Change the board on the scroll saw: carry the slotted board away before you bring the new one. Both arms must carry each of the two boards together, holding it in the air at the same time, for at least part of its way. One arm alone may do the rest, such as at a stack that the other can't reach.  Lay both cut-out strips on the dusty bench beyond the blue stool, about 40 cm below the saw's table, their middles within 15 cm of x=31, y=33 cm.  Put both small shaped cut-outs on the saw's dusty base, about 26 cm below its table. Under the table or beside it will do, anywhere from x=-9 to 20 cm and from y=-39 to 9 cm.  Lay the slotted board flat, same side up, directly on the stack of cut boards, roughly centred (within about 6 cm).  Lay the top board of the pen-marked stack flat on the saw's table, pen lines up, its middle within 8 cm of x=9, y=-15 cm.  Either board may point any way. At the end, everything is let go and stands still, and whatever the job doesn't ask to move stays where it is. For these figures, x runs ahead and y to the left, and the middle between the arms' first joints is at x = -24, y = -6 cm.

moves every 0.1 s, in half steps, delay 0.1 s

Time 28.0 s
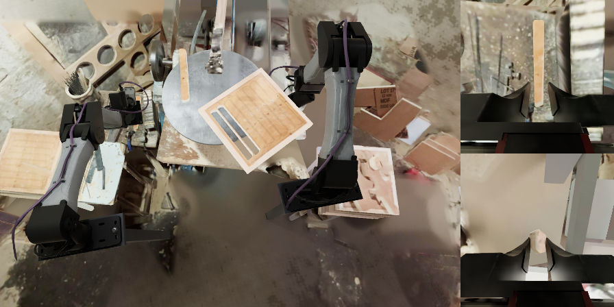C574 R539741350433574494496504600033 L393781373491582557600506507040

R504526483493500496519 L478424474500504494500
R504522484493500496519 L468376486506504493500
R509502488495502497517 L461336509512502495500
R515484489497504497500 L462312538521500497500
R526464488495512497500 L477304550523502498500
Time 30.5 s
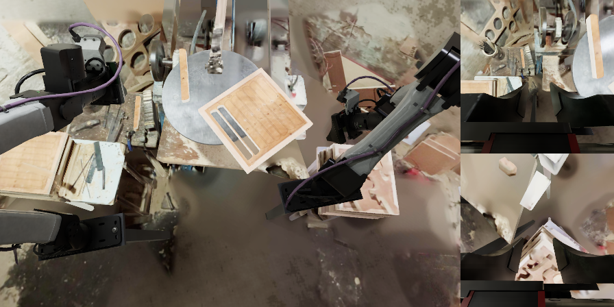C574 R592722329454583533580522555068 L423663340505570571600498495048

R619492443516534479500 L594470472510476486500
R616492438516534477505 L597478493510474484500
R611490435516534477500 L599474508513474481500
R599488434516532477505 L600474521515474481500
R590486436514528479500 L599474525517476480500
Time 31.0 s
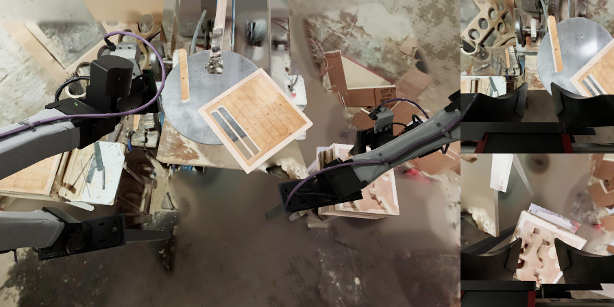C574 R615722314476583551595509529076 L451658332511566574599490495052

R575484447513522481500 L576488533514478487500
R563484454513518481500 L554502540508480492500
R549484467510514484500 L527506540507482496500
R539486475510512486500 L514502534507484498500
R528486488507506489500 L504490526509486498500
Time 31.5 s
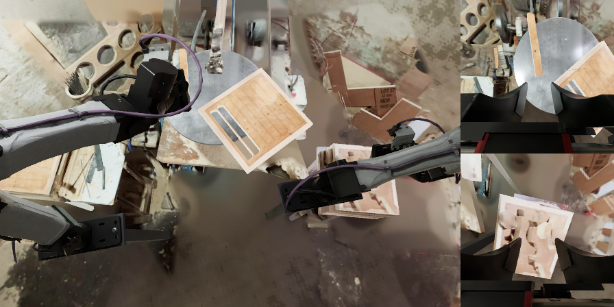C574 R626721302492582557599500514078 L466663335511566574599486498052

R519486497506502491500 L500478525511488497500
R516486502506500493500 L497474522511488497500
R514486501506500493500 L495474519511488497500
R514486501506502493500 L495474519509488496500
R514488501504502493500 L495476519509488496500
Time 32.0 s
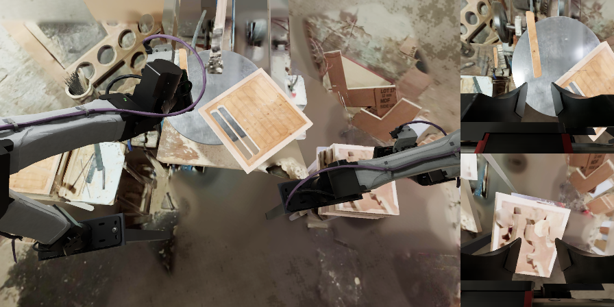C574 R628721301494582558599498513078 L467664336510567574599486499052

R514488501504502493500 L494476517509488498500
R515488500503502495500 L494478517509490498500
R514488501503502495500 L492480516509490498500
R514488501503502495500 L492480516509490498500
R515488500503502495500 L492480515509490498500
R515486500503502495500 L492480515509490498500
R514488501503502495500 L492480515509490498500
R514488501503502495500 L492480515509490498500
R515488500503502495500 L492480515509490498500
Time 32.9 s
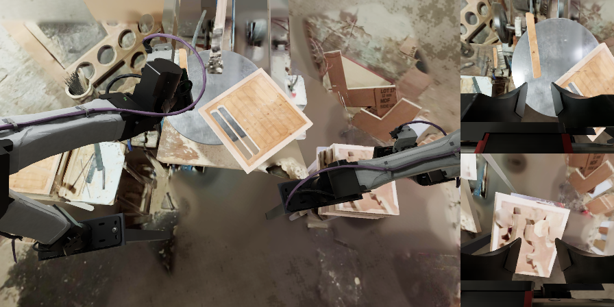C574 R628721301495581558599498513078 L468664336510566574599486499052

R515488500503502495500 L494480515509490498500
R512488501503502495500 L495482511507492498500
R514488501503502495500 L498486508504496499500
R514488501503502495500 L500488506
R515488500503502495500 L500488506
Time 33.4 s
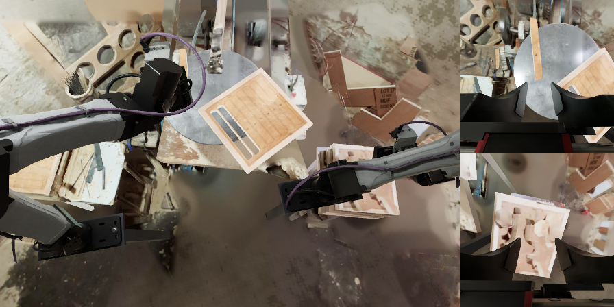C574 R628721301495581558599498513078 L467663337507564576599486503052

R514488501503502495500 L501488504
R514488501503502495500 L501490504
R514488501503502495500 L501490504
R513488499503502495500 L501490504
R515488500503502495500 L499490504
R512488501503502495500 L499490504
R508492500 L500492502
R508492500 L500492502
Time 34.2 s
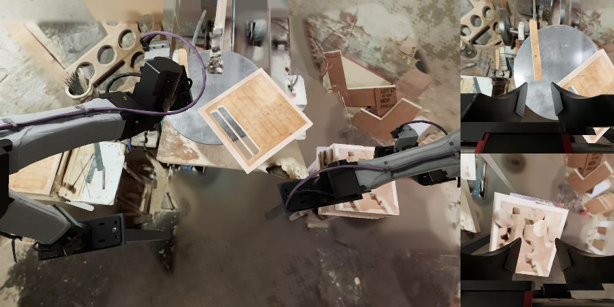C574 R628721301495581558599497513078 L467662338507564577599486503052

R508492500 L500492502
R510508509504498499500 L502508517500496500500
R512524517504494501500 L507524531496494501500
R515540524503492503500 L506544543493492504500
R510556525500492506500 L500558543490492506500
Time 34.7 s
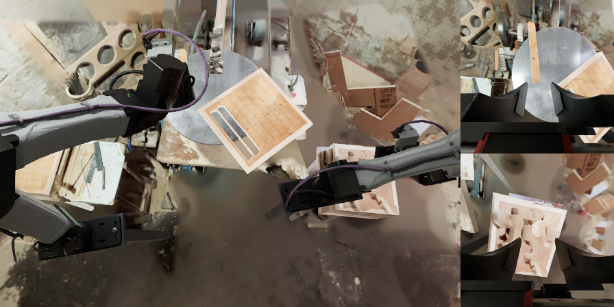C574 R630721302496581558599496513078 L469663340507564577599486503052

R495550521500492508500 L493546529492492506500
R490544516500494508500 L485536527495492505500
R493538513500496506500 L485530525495492503500
R496532509501496504500 L486524521495494503500
R494534509500496506500 L483528518495494503500
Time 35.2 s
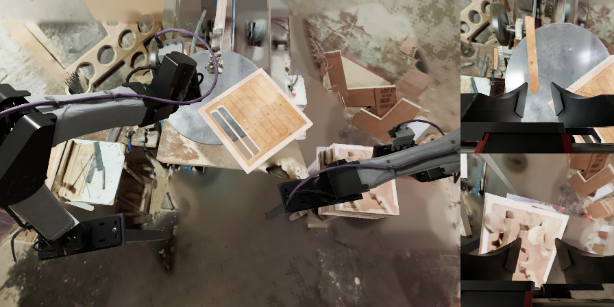C574 R631728305492581558599498517078 L470671345503567574599489506052

R493534511500496506500 L484528515495494503500
R494532509501496504500 L484524513495494503500
R488532505500498506500 L485524511495496503500
R489532503500498506500 L485522509495496503500
R493530504500498506500 L486522507495496503500
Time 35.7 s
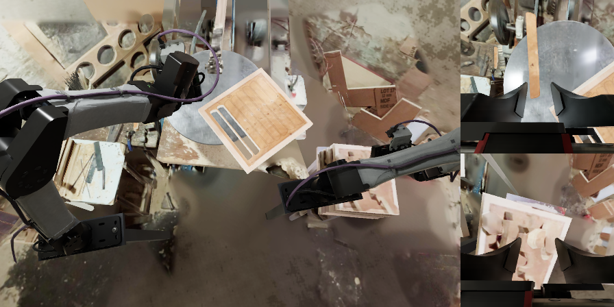C574 R631731306490581557598500518078 L470674347502568573599490507052

R495528505 L486522507495496503500
R493516504 L484514504
R489506503501498502500 L483508502498496501500
R489506503501498502460 L484508500498496501460
R489506503501498502460 L482510500498496501460
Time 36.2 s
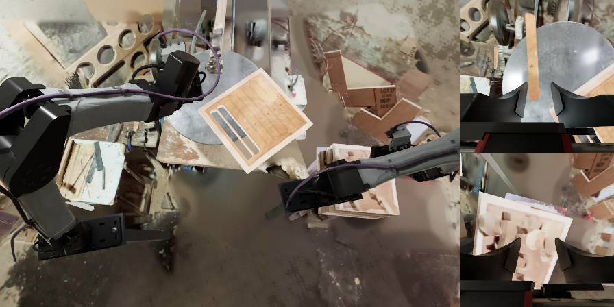C574 R631732306490581557598500518070 L471674348501568573599490507045

R489506503501498502460 L484510500498496501463
R489506503501498502460 L484510500498498501480
R487506501501498502460 L484510500498498501480
R489506501501498502460 L484510500498498501480
R489506501 L484510500
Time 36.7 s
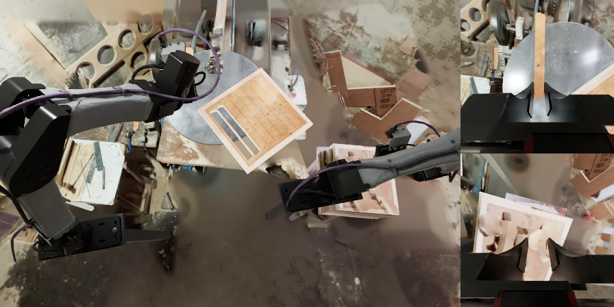C574 R631732306489581557598500518044 L470674348501568573599490508021

R491506502 L484510500
R491506502 L484510498
R491506502 L489510495
R492506500 L493510494
R492506500 L496508493
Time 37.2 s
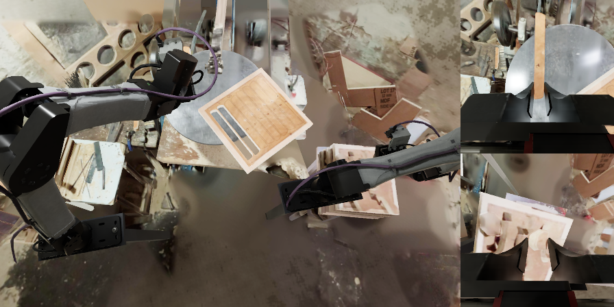C574 R631732306489581558598500519044 L469674349500568573599490509021

R492506500 L496508493
R492506498 L496508493
R492506498 L496508493
R492506498 L496508493
R492506498 L496508493
R494506499 L496508493
R494506499 L496508493
R494506499 L496508493
R494506499 L496508493
R494506499 L496508493
R494506499 L496508493
R494506499 L496508493
R494506499 L496508493
R494506499 L496508493
R494504499 L496508493
R496504499 L496508493
R496484499500500500490 L485486484
R498464500501500496490 L475462475
R482440508499496496490 L443444455495500505490
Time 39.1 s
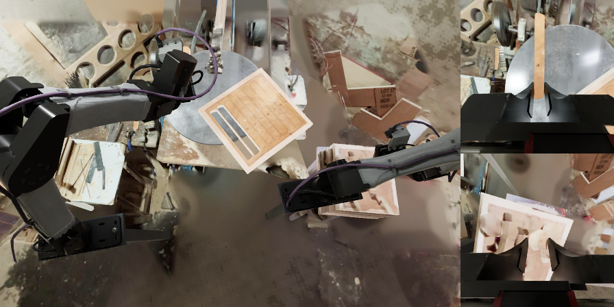C574 R631732306489581558598500519044 L468674348500568574599490509021

R470414519497490495490 L418424442492498506490
R462416536490482500490 L395434433494500509490
R456430543485476502490 L384458428491500510490
R435454531476474513490 L375504430486502513490
R413470511470476521490 L376530436484504515490
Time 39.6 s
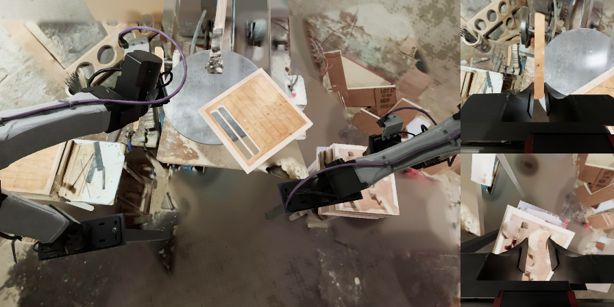C574 R620723313480581555595501532044 L449665339495568573599493514021

R412472499466478520490 L388556462486506513490
R417470494465478518490 L404566488494508509490
R419468494465476516490 L424572522501512504490
R419470494466476514490 L436582542506512501490
R415472495470474513490 L447592555506514501490
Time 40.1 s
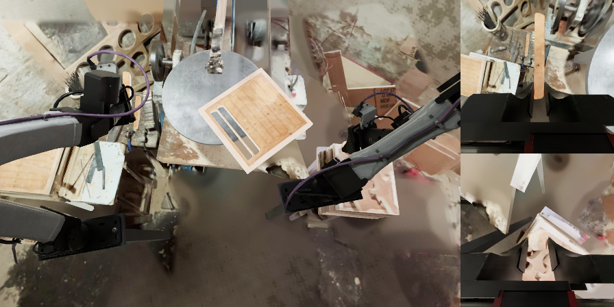C574 R600722317459584536584520550044 L423680332485575565598503519021

R412476497472472514490 L452592560508514500490
R404486497478470515490 L459588572513516499490
R398494497482470516490 L459586581515516498490
R392508496489472520490 L463582592517514498490
R384518496494476525490 L463578606521514499490
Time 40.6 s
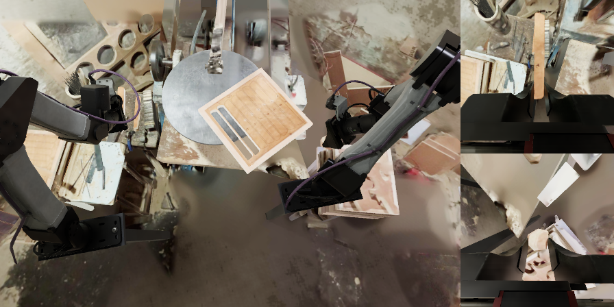C574 R584721321448583519570529566044 L410703335483578560598507518021

R386524501501478527490 L465578607521514499490
R394524511510478525490 L463584600517514498490
R407524518517476521490 L461590589513514499490
R415524520520474517490 L462594585513514499490
R429522521523472514490 L464600580510512500490
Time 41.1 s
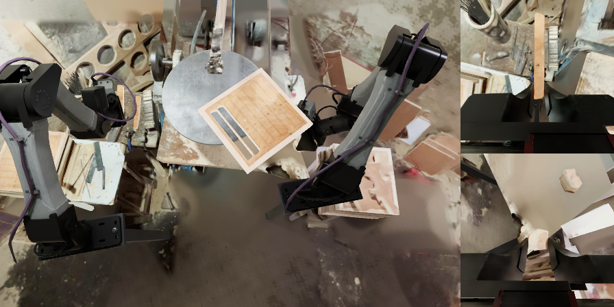C574 R559728321432573506547537580044 L398727351484576564598506517021

R437522519524468510490 L465606574508512500490
R453522521523468506490 L465610567506512500490
R465522526524466502490 L465612565504512499490
R478522530525466498490 L469612556502512499490
R488522540526466494490 L476614546499512498490
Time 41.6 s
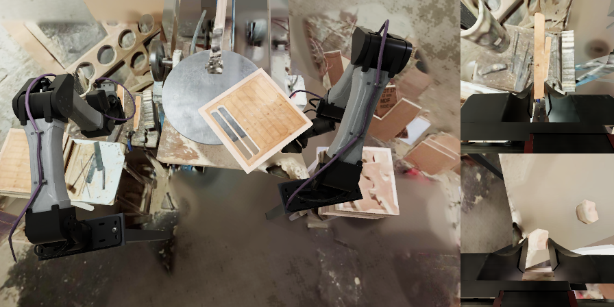C574 R547734321427569497525530592044 L387750364484572568598507516021

R492520539526466494490 L492610525495510497490
R495520536523468491490 L502606509491510496490
R497520530521468491490 L511588497489510495490
R500520527519470488490 L514572495491510496490
R502520525516472487490 L514558495491508496490
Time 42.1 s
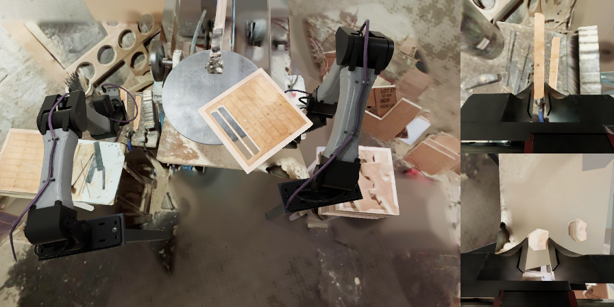C574 R543738326429570493506515599044 L383768370484571569599508515021

R504518524514476487490 L513552499493508496490
R507514520511480488490 L513550497493508496490
R510510517509484488490 L512548495493506496490
R511506513507490489490 L513538489493506494490
R512504511504494491490 L513528489493506494490
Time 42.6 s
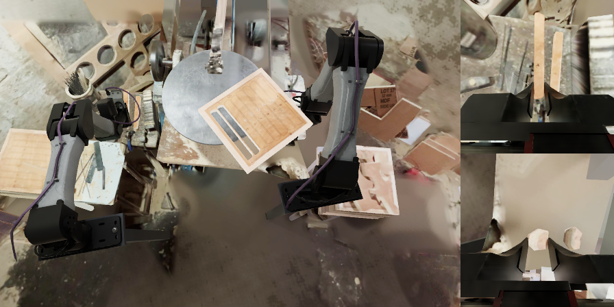C574 R542741328432572490493508599044 L383776372484571569599508515021

R514504512502496492490 L513518491493506494490
R512502509500496492490 L514516495495506495490
R512502509500498492490 L513514497495506495490
R513502507500498492490 L511514497495506495490
R513502507500498492490 L512516495493506494490
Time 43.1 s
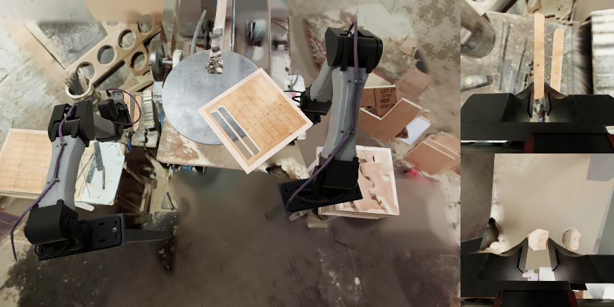C574 R542741328432573490492506599044 L383777371484571569599508515021

R513502507500498492490 L512516493493506494490
R513502507500498492490 L514516493495506495490
R513502507500498492490 L512516493495506495490
R511500507500498494490 L512516493495506495490
R511500507500498494490 L512516493495506495490
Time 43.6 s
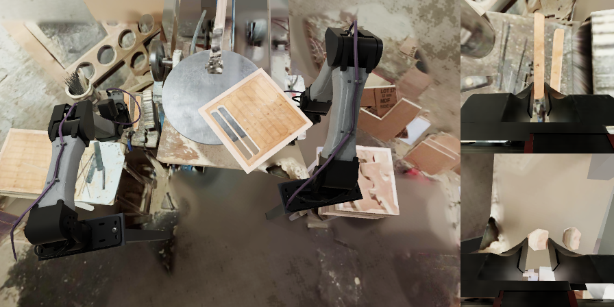C574 R542741328433573490492506599044 L383777371484571568599508515021

R509500506 L512516493495506495490
R509500506 L512516493495506495490
R509500506 L512514493495506497490
R509500506 L508510494494504499490
R509500506 L505504497
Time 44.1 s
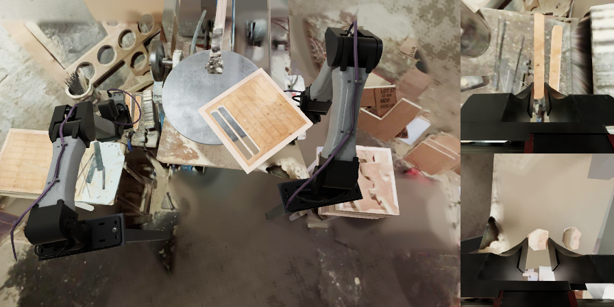C574 R542741328433573489492507599044 L384778370487572568599506513021

R509500506
R509500506 L503500503
R507500506 L503500503
R507500506 L503498505
R505500505 L503498503
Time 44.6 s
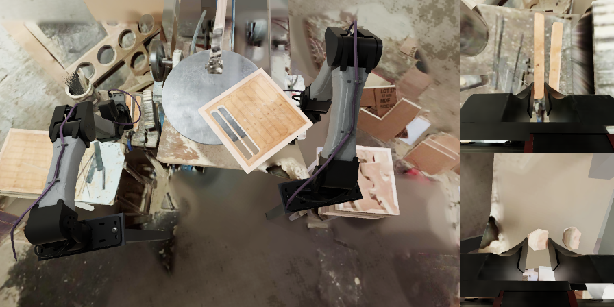C574 R543741328433574489491507599044 L384779370487573567599506512021

R505498505
R505498505
R505498505
R505498505500500498521 L501504502
R505498505500500498521 L503508503
R512484509500502498519 L503508503502502500490
R515468508498506501500 L504510499
R522448512493512502500 L503508497500502500520
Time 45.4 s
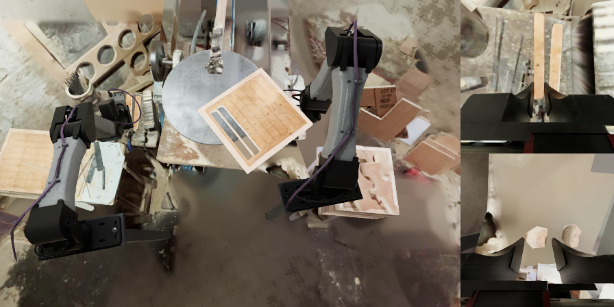C574 R544742329437576488490507599064 L384779371487573567599507512021

R531432518491516504500 L502504499500502500520
R539428526486524505500 L500476498500502498517
R541434527478530507500 L498450493
R539444524471534507500 L498406485499504496500
R535446517467536508500 L491356504505506495500
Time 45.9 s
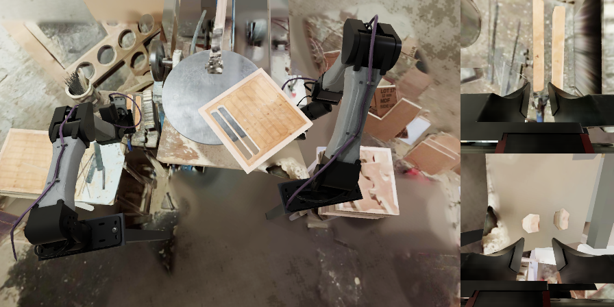C574 R552735335437577492501511599064 L385781363489577563599505511040

R530446505465538510500 L490314539516508500500
R527444500463540509500 L489294569528510505500
R522442493464540514500 L500296572529514509500
R518438492463540516500 L511310554526516511500
R512436486464540520500 L522324536522518512500
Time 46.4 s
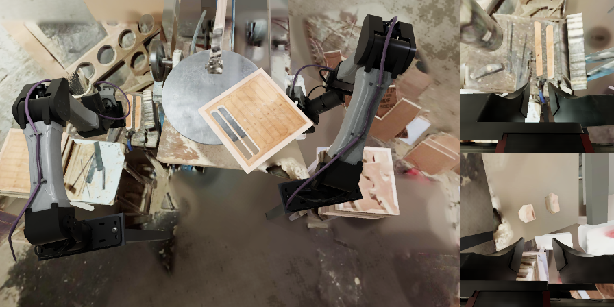C574 R561730338434575492520527594064 L385753362492577563600504507040

R506432485465540524500 L528328528519520513500
R500430484468540527500 L537328524519522515500
R496426484469542532500 L543324519521522516500
R491424485471542532500 L546326507520522517500
R488422489473542534500 L545334495518522517500
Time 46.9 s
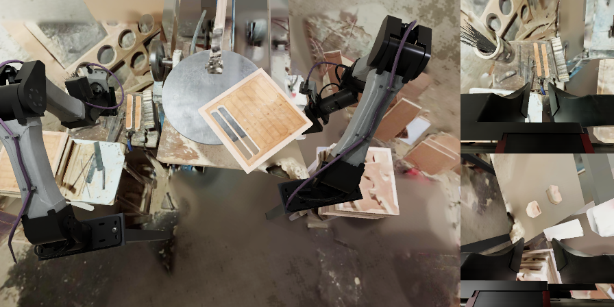C574 R565724335428569493535545582064 L389724363494572569599511497040

R488420491473542534500 L548342481518522519506
R487418495475542535500 L550348471516522520506
R488416497474544537500 L560358457515522524507
R488414499476544537500 L566366451514524528500
R489412501476544537500 L573380440515524532506
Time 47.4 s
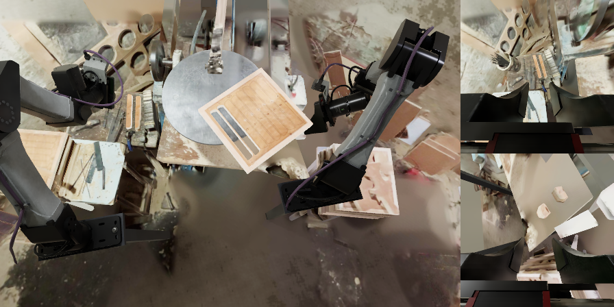C574 R566717332420560498542560568064 L398699359499565576597521484046

R491410504476544537500 L574390434516524537505
R492408506476544537500 L578402429517522539507
R494408509478544538500 L578408427518522542505
R495408511478544538500 L576416426522522545506
R497406514478546538500 L572422427524520545500
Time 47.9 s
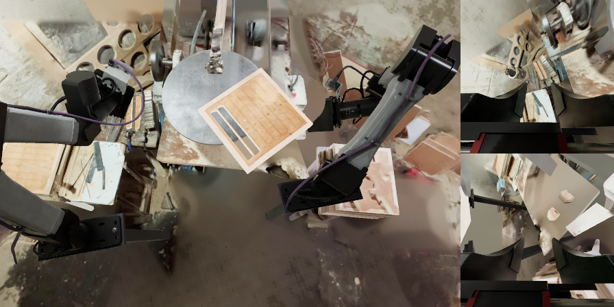C574 R567708329412546509544575549064 L420678344505556583584543466056

R500406515478546538500 L570428427526518546507
R502406517478546538500 L567430428528516544505
R502404515478546538500 L564430425533514541507
R504404516478544538500 L560430424535512540500
R505404514478544540500 L558428426538510536506
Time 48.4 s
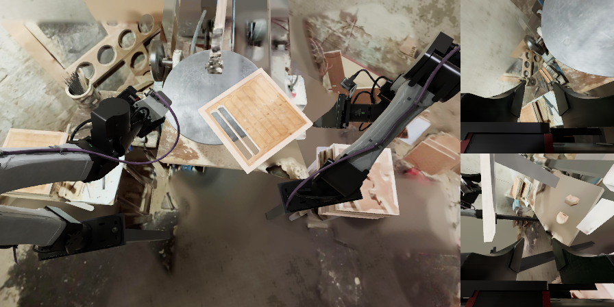C574 R569700329409535522541585534064 L439668331512548587563565456064

R505404512475544541500 L559420428543510533500
R504406509475544541500 L559416428547512528507
R504406507473544543500 L559414428548512524505
R501408504473544543500 L563416429546512522507
R501410502475542541500 L569418429545512519500
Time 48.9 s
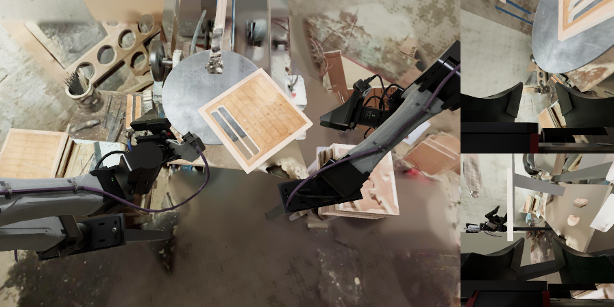C574 R571690329410523538530594515064 L460660312524533591532586461075

R488416491476534539500 L576430428543514519505
R476424480479526536500 L585440433541514518500
R467434475482518531500 L597446435538514514500
R467442475485514525500 L602450437537514509500
R475450484491512518500 L595460433533512506500
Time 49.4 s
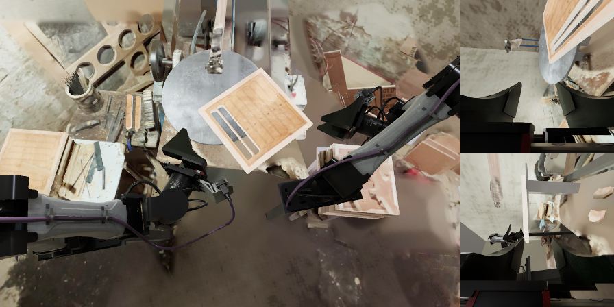C574 R567682323412513545515599501064 L480655296539519590507597476080

R484456490492510515500 L586470429530512505500
R494462499495510511500 L566474434526508502500
R499464504496510509500 L552476439523506500500
R500466506496510507500 L530476454517502496500
R502466507496510507500 L519478464514500495500
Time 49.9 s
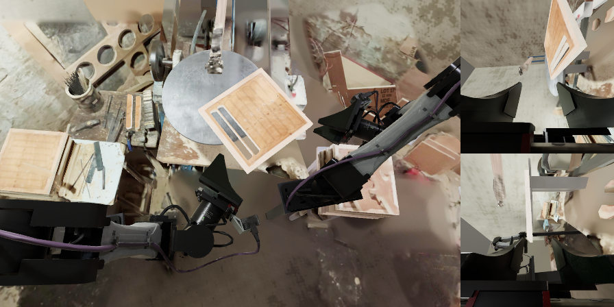C574 R564681321412510546511599499064 L499655282551510585493599492080

R500466506496510507500 L505476479508496492500
R500468506496510509500 L499478489505494489500
R500468506496510509500 L493478496503492488500
R500468506496510509500 L491482496502492490500
R500468506496510509500 L493484496500492490500
